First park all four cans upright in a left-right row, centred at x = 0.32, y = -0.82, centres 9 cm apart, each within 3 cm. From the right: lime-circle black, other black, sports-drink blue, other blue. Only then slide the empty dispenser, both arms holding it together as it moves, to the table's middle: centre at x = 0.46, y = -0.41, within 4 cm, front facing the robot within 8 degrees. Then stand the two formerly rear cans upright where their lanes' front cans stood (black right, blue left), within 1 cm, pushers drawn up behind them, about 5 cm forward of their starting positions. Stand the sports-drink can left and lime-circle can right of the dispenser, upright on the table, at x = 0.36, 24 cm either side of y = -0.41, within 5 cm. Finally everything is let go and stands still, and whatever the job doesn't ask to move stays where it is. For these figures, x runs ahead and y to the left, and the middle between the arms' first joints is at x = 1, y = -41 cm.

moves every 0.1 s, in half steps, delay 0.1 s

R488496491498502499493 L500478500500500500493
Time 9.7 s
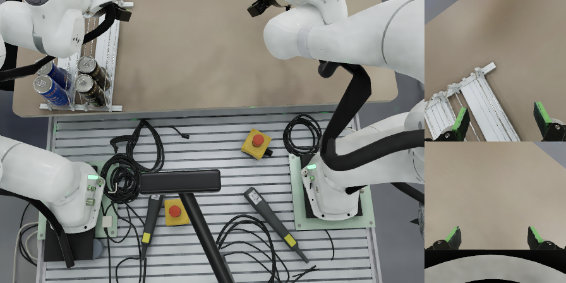C577 R543717404478586547575484565087e598609284 L437723402516586548587510452087e394611278

R474494484497504501493 L500456500500500500493
R468490477497506501495 L499432497500500500495
R472490479497506501500 L499428497
R475492480496506499500 L499432497
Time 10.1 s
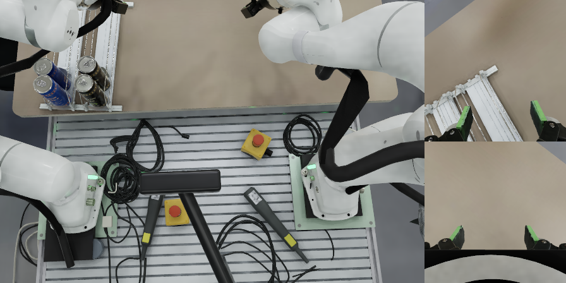C577 R537716401478586546577486562080e597609282 L437711402516586549587510452080e391611271

R469490480496506500500 L490436488
R468490477496506500500 L481438476
R475492482 L481456476
R472492479498506499500 L473476469489490502500
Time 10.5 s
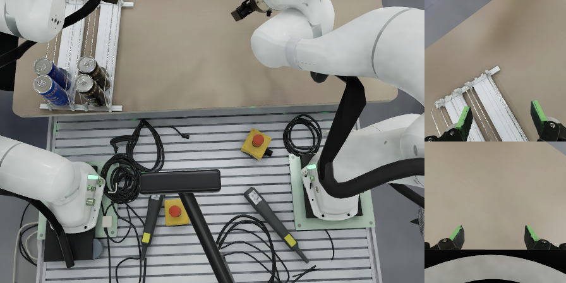C577 R531715396479587544579488560080e596610279 L434698398516586549587510452080e389613261

R466490477496508500500 L463492461478480501500
R455486471496508500500 L453488453478478502500
R459486472496508500500 L455490447484484503500
R459488472496508500500 L455502447484484503500
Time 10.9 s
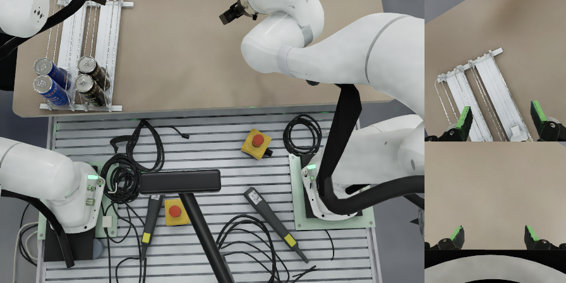C577 R522712391481589542582491556080e595610277 L426697389510592537593505464080e388615253

R459488472496506500500 L454502447485484501500
R459486472496506500500 L453498449485484501500
R459490472496508500500 L454500447485484501500
R457488471496508500500 L454500447484484503500
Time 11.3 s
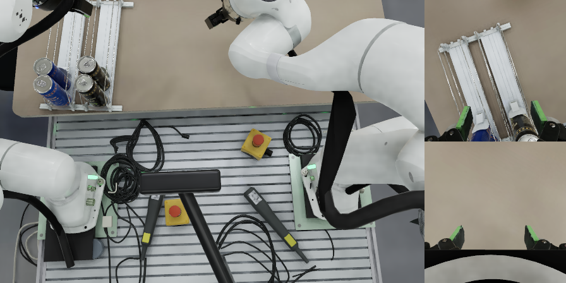C577 R513710385482590540585494552080e593610275 L416698378506596527597501475080e388619245

R459488472496508500500 L453498449484484503500
R458488474496508500500 L453498449485484501500
R457490473496508500500 L453500449485484501500
R457490473494508500500 L453500449485484501500
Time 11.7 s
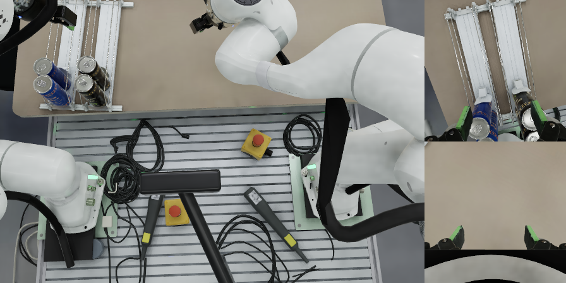C577 R504708379483591538588496548080e592610274 L407698368503599516599500487080e389622238

R458490474496508500500 L457500450487486501500
R475494487 L472498471491492501500
R479496488497504501500 L477498475493492502500
R481496489 L476500474491492501500
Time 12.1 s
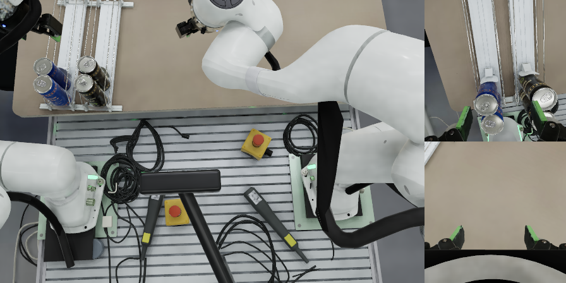C577 R499706375484592537590498544080e590611275 L401698360501600509600499495080e390624234

R472494483496504500500 L471498470491492501500
R481496487 L479498477494494500500
R486498493 L485500482496496500500
R489498496 L486500486496496500500
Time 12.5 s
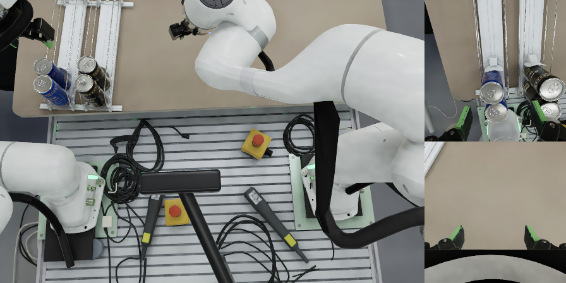C577 R494705372484592535590499543080e589610276 L396698355501600504600499500080e391625233

R489498494498502499500 L488498487497496501500
R491498495 L490498488497496501500
R491498497 L490498488497496501500
R489498494500502500500 L488500487496496500500
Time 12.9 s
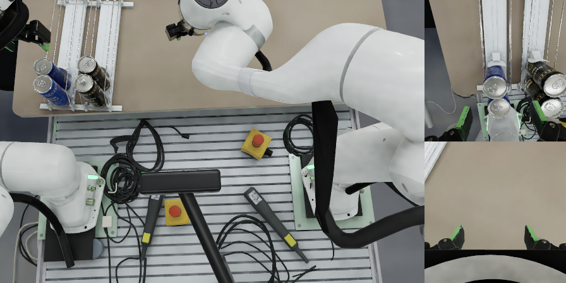C577 R492705371484593534591500542080e589610276 L394698353501600502600499502080e392626232

R493498495 L489500490
R496498499 L493498495
L496498499
hold
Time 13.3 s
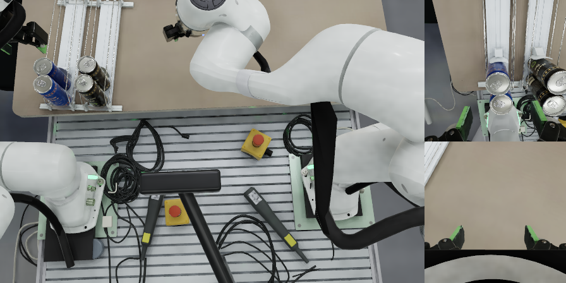C577 R491705370485593534591500541080e588610277 L393698352500600500600500503080e392626231

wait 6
R484500496 L500518500
R470500493 L501534498
R455500490 L500554500
R453500489 L497560501
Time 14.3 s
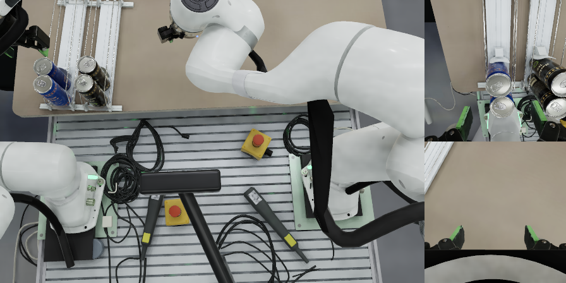C577 R486705369485593534591500541080e587610280 L393704351500600500600500503080e392626232

R449500488 L497562501
R453500489 L499558502
R472498496 L499534504
R476500495 L499528504
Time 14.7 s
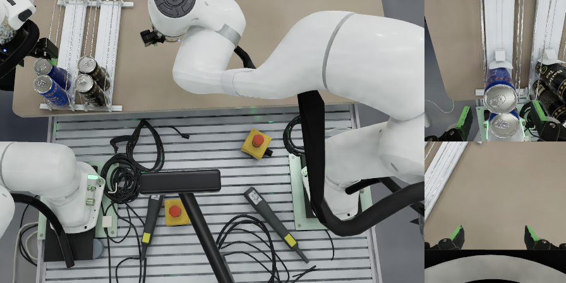C577 R477705367485593534591500541080e584611286 L393714351500600500600500503080e392625233

R477500494 L499528504
R471500492 L499536502
R480500497 L499528502
R484500496 L499520502
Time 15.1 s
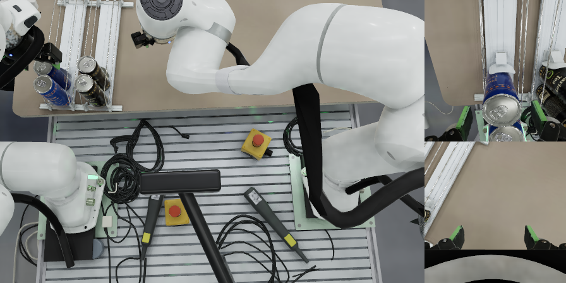C577 R472704366485593534591500541080e582611290 L392720351500600500600500503080e392624234

R487500495 L501518503
R488500498 L499518502
R488500498 L499516502
R489502496 L499516502
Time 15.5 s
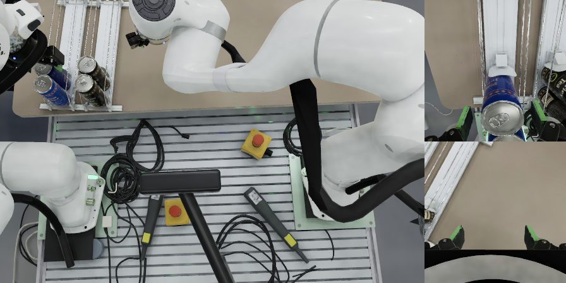C577 R470704365485593534591500541080e581611293 L392723351500600500600500503080e392623235

R491500497 L499514504
R494500498 L499510504
L499504502
hold
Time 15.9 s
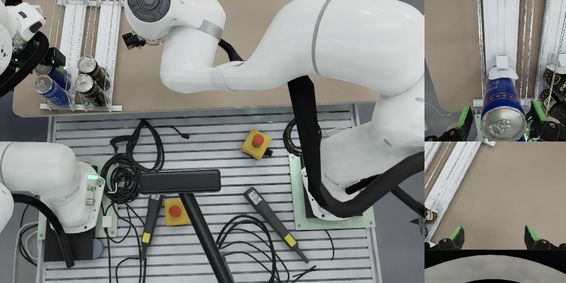C577 R468704365485593534591500541080e581611294 L392725351500600500600500503080e392623236

hold
hold
L502502501500500500460
L501500503500500500460
L499500502500500500460
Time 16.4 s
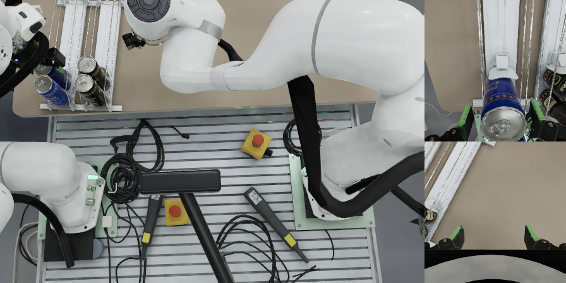C577 R468704365485593534591500541080e581611294 L392725351500600500600500503069e392623236

L500500500500500500460
L500500500500500500460
L500498500500500500460
L500486500500500500460
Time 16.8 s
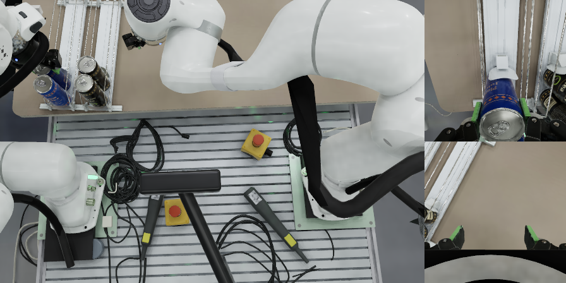C577 R468704365485593534591499541080e581611294 L392725351500600500600500503052e392623236

R500498500 L499474502500500500460
L501450503
L501436503
R482500496 L501426503
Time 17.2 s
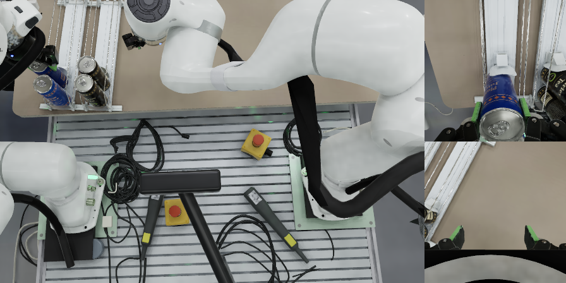C577 R468704365485593534591500541080e581612295 L392717352500600500600500503052e392624235

R467502492 L501426503
R469504493 L504450501
R465502496 L504450501
R455500490 L504440500
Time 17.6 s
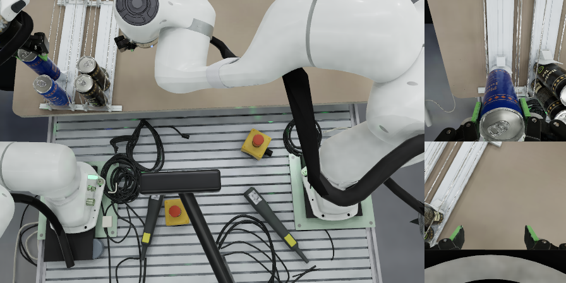C577 R462705363485593535591500541080e579613301 L392706352500600500600500503052e392625233

R459502489 L502444501
R462502494 L500444500
R454500492 L499446502
R460502487 L499448502
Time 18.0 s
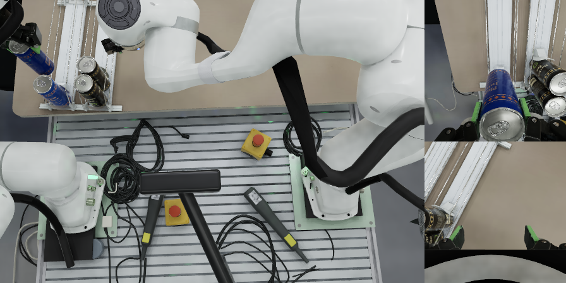C577 R453705360485593534591500542080e575616308 L392694353500600501600500503052e392625233

R459502496 L490458505
R451500495 L479468511
R434502482 L463466518
R436504487 L457472518
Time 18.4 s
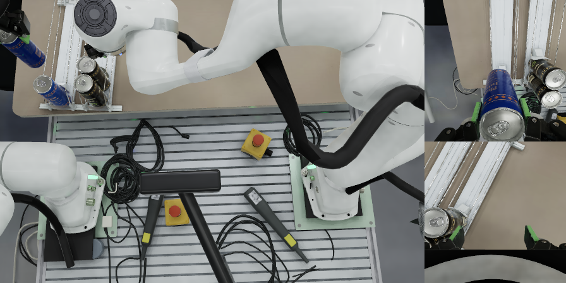C577 R443706358485593534591500541080e568621315 L387686355500600501600500504052e392624235

R439500492 L457488518
R442500489 L459490519
R464500493 L474492512
R470498495 L479494509
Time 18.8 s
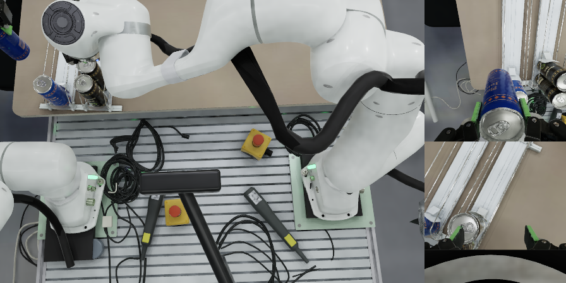C577 R432707356485593534591499541080e559628320 L380685359501600500600499504052e392621239

R470498495 L479494509
R464502493 L474492512
R474502497 L482494508
R479498499 L487494506
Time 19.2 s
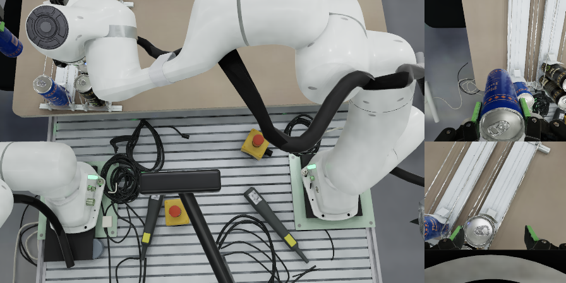C577 R426707354485593534591499541080e554632320 L376684360500600500600500503052e391620242

R482498496 L488496504
R484498496 L488494504
R485498499 L490496505
R485498501 L492494505
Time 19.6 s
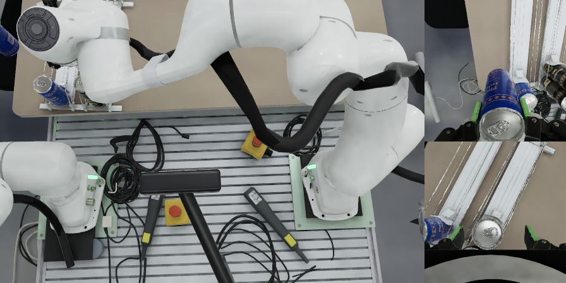C577 R423707354485593535591499541080e551634320 L374684361500600500600500503052e391619243

R484500498 L490496505
R490500498 L492496504
R496498500 L496496500
hold
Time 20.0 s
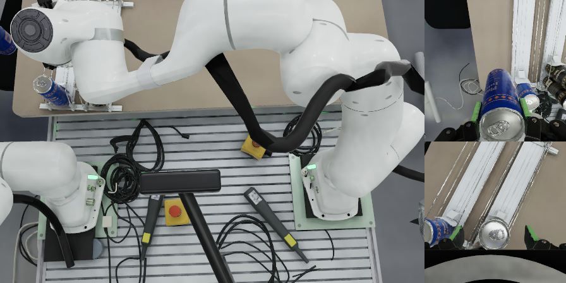C577 R421707353485593535591499541080e549636320 L372684362500600500600500503052e391619244

L500496500
hold
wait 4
R500518500
R500538500
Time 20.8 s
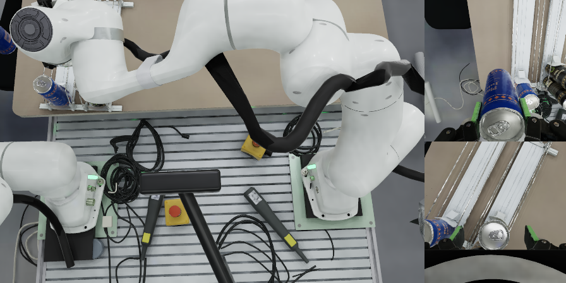C577 R421708353485593534591499541080e549636321 L372683362500600500600500503052e391619244

R498548499
R497540501
R498528499
R500522500
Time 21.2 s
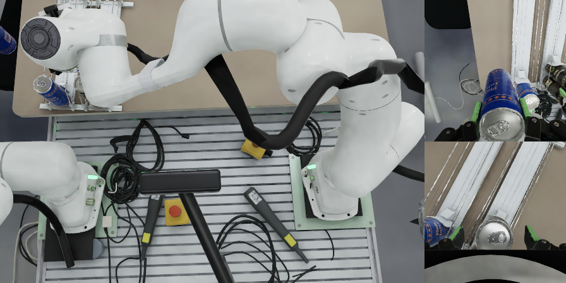C577 R421716353485593534591499541080e548637322 L372683362500600500600500503052e391619243

R500520500
R499518502
R497516501
R497516501
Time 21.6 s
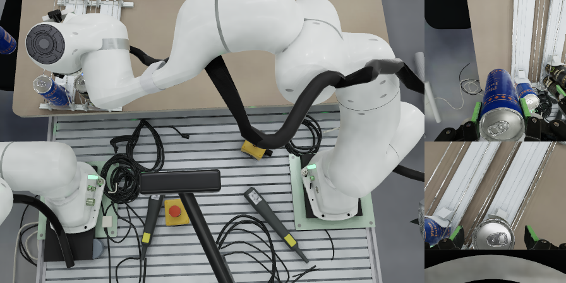C577 R421720353485593534591499541080e548638322 L372683362500600500600500503052e391619243

R498514499
R500514500
R500508500
hold
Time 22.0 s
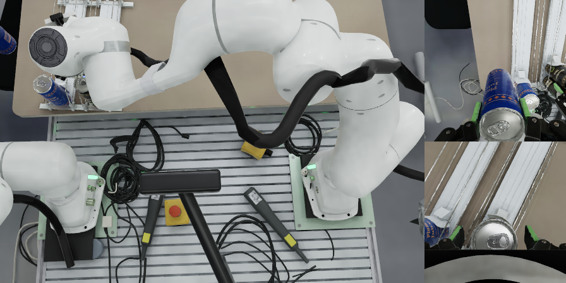C577 R421723353485593534591499541080e547639322 L372683362500600500600500503052e391619243

hold
hold
R500500500499502502460
R500500500499502502460
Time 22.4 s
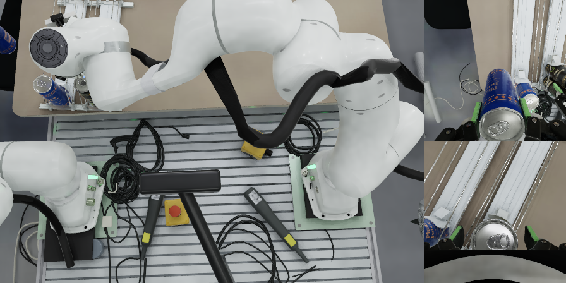C577 R421723353485593534591500541077e547639322 L372683362500600500600500503052e391619243

R502500501500500500460
R502498501500500500460
R500498500500500500460
R500498500500500500460 L500498500
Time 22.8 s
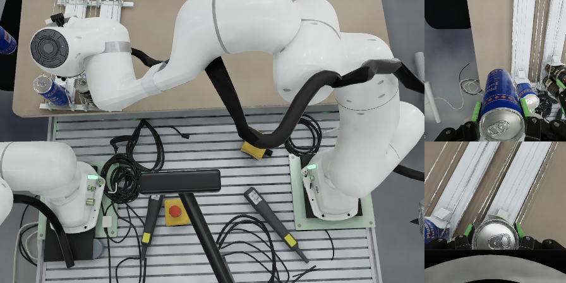C577 R421723353485593534591500541054e548638322 L372683362500600500600500503052e391619243

R499478502500500500460
R501456503500500500460
R500432504
R499426502
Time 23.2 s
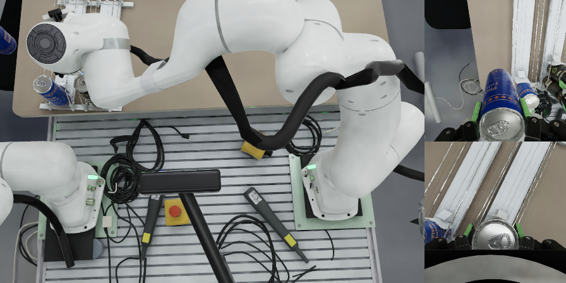C577 R421715354485593535591500541054e548637321 L372683362500600500600500503052e391619243

R499430502
R501430503
R506428502
R506434502
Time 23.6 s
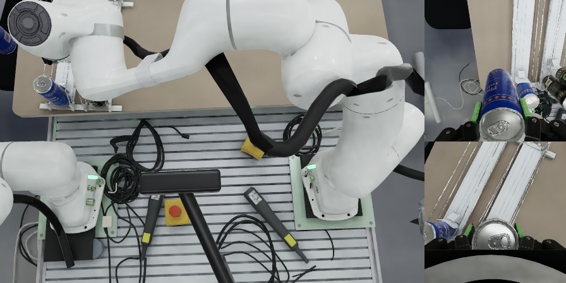C577 R422701355485593535591500541054e551633319 L372683362500600500600500503052e391619243

R529454502 L523500502
R550470503 L546502502
R568486506 L567502503
R567494503 L568502501
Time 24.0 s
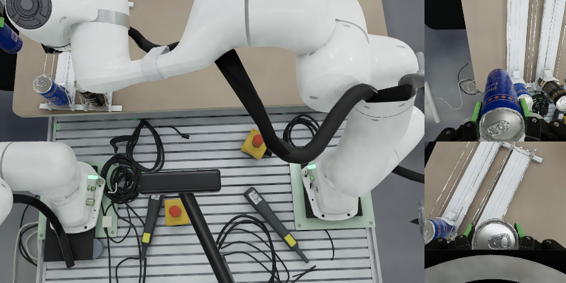C577 R431693356485593535591499540054e558627315 L380683362500600500600500503052e392619243

R566504501 L568502501
R566504501 L570502502
R565502503499494502490 L571502503
R563504502499488502490 L569500504
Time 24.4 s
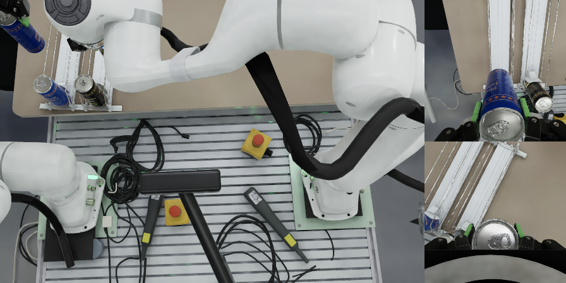C577 R444694357485593534591499542054e570618308 L395683363500600500600500503052e392619243

R564506505499482502490 L569502504
R564506505500478500490 L569502504
R563506502500478500490 L571502505
R563506502499480502490 L570500507
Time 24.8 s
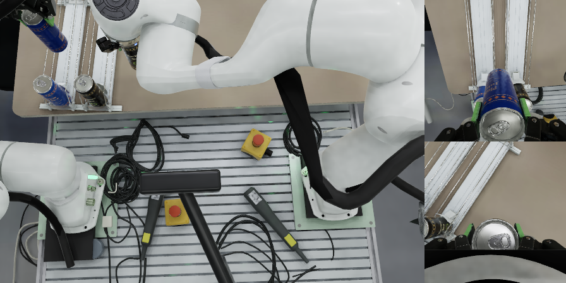C577 R458696358481593532584499554054e579612296 L410683363500600500600500503052e392619244

R564506505499480502490 L570500507
R566506507499478502490 L568500506
R563508504499478502490 L569500504
R561508503499480502490 L569500504
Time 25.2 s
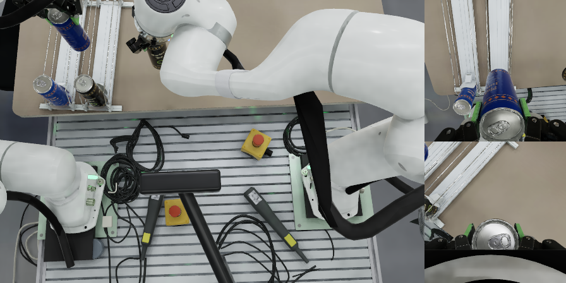C577 R472698360476593528575500566054e587610284 L424683363500600500600500503052e393617247

R563508504500480500490 L571500505
R563506504499478502490 L570498507
R563504504499478502490 L570502507
R563506504499480502490 L569504504
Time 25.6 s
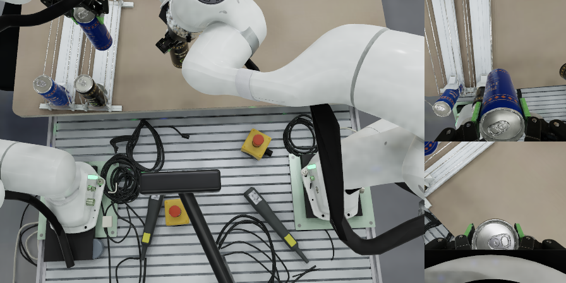C577 R486700361472593524564500577054e594610276 L439683364500600500600500503052e395615252

R561506503499480502490 L569510504
R560506505499478502490 L567512503500502500490
R563506504499478502490 L567518503
R563506504500480500490 L568520501500502500490
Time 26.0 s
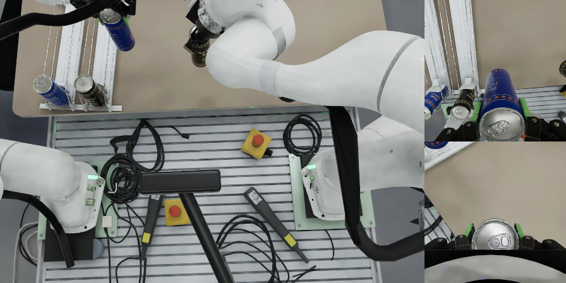C577 R499701363468593520552500585054e602611271 L453686364500600499600500501052e397613258

R563506504500480500490 L568518501502504501490
R561506503499480502490 L568518501
R561506503499478502490 L565518503502502501490
R563506504499478502490 L564520505500504500490
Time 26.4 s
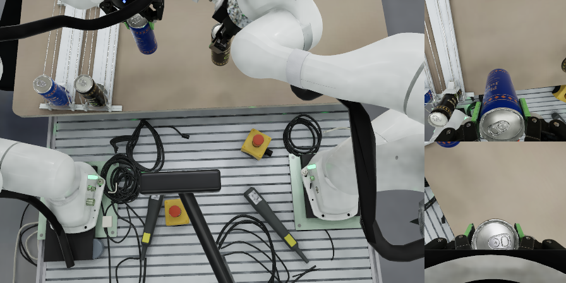C577 R513704364466593515539500592054e609612268 L467690364500600500600500498052e399612265

R563506504500480500490 L564520505
R563506504499480502490 L566520505502504501490
R562506506500478500490 L567520503
R562506506500478500490 L566518501502502501490
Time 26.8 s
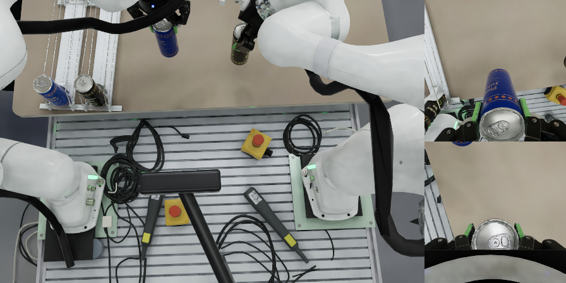C577 R527706365464593509525500597054e616614265 L481695364500600500600499495052e403611274

R564506506500480500490 L565518503502504501490
R564506506502478501490 L566518505
R566506505502476501490 L566520505502502501490
R566504505500476500490 L566520505499504502490
